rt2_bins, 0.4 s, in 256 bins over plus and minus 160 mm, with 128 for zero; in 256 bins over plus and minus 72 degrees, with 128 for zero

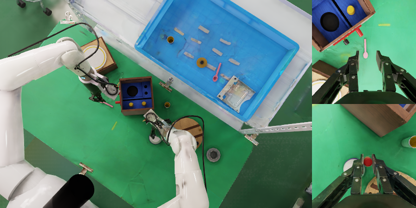R 436 -58 86, 6 34 -94, 98 -18 0, 16. L 396 194 188, -6 -20 -98, -99 -13 9, 34. Camera 329 -141 1539, 13 10 -99, 60 -80 0

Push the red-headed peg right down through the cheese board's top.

0 124 89 139 128 128 124 249 128 128 128 128 128 128 161
